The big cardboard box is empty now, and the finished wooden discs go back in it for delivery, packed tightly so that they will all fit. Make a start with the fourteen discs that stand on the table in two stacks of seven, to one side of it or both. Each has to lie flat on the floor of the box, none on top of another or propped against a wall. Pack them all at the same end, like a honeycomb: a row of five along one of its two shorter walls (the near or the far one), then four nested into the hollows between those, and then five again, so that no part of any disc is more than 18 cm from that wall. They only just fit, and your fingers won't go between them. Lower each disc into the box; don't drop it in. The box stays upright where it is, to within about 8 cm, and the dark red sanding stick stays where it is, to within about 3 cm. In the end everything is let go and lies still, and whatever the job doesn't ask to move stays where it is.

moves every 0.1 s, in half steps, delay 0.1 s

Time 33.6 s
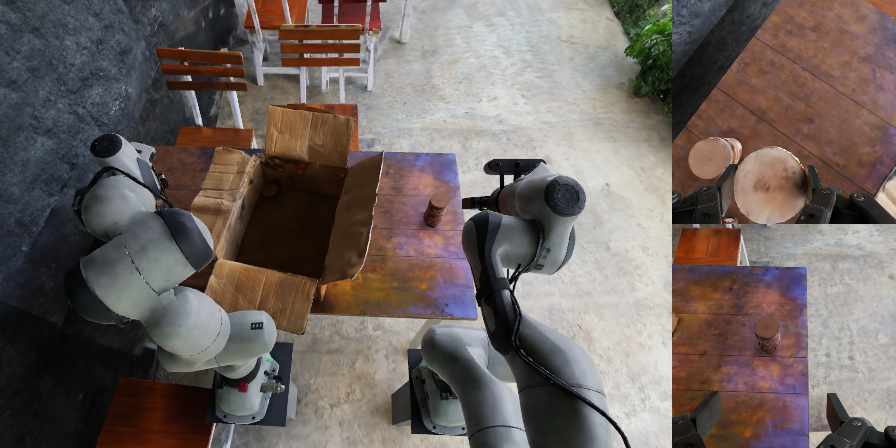C561 R596709384503587550600497499087e574665232 L358753416486596524585499553061e425638311

L581474503496528499490
L595470506496532499490
L577472500496526499490
L579474501496526499490
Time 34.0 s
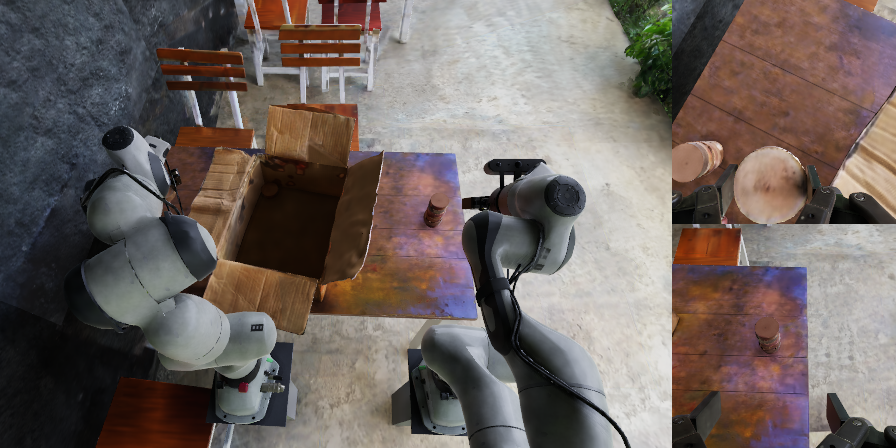C561 R596709384503587550600497499087e574665232 L370750420490596524592500540061e427638308

L584476500496528499490
L595478504496532499490
L578482498498526500490
L582484499498526498490
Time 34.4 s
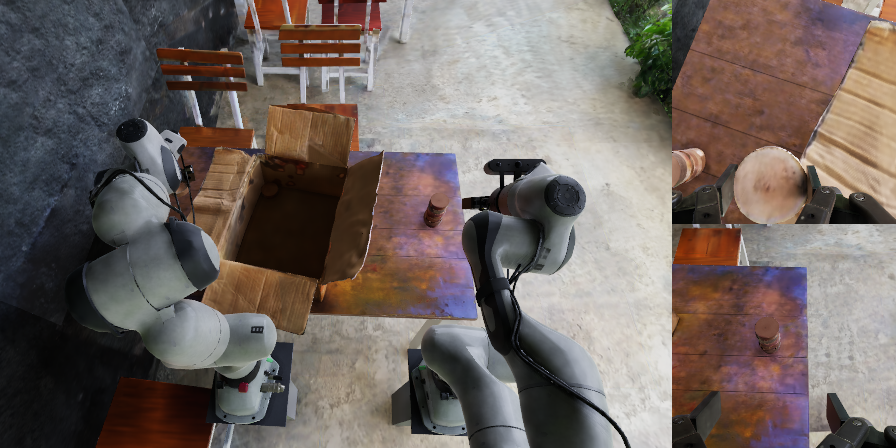C561 R596709384503587550600497499087e574665232 L381748423493597524596501527061e428637306

L586486498498528498490
L597486502498530498490
L580488499498524498490
L584490498499524496490
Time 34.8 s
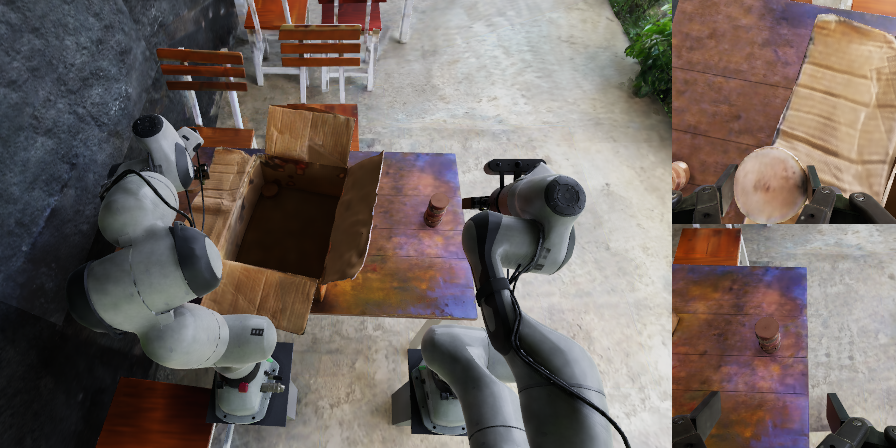C561 R596709384503587550600497499087e574665232 L392747426495597525599502514061e429637305

L588492498499526496490
L602492501499530496490
L582492497499524496490
L586496496499524496490
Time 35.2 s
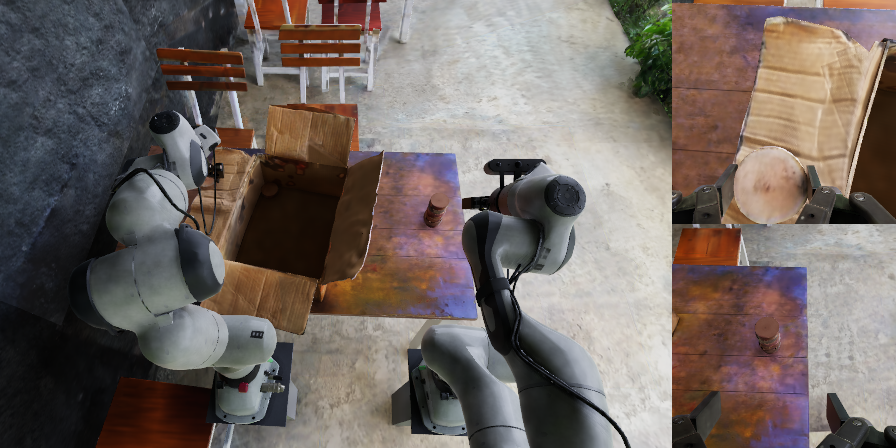C561 R596709384503587550600497499087e574665232 L402747429497597525600502502061e430637305

L588498496499526494490
L598500498499530494490
L580500497499524496490
L580504497499524496490
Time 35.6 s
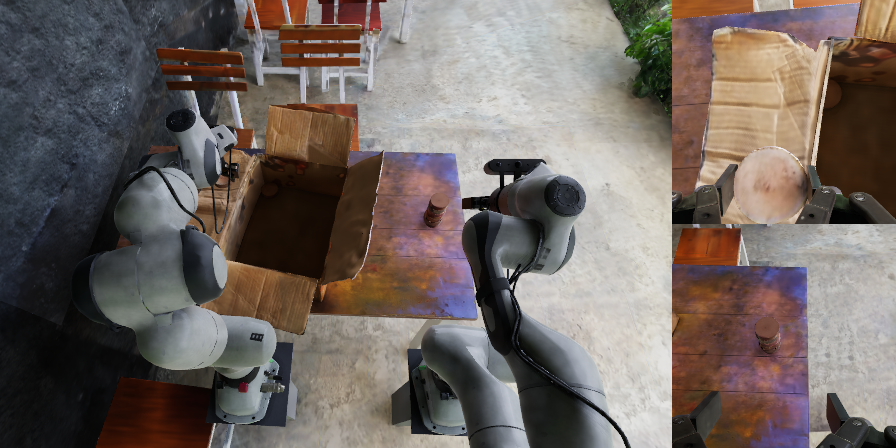C561 R596709384503587550600497499087e574665232 L414747431501597525599502489061e431637305

L584508500499526496490
L595514504501530496490
L575512502501522496490
L576520506500524498490
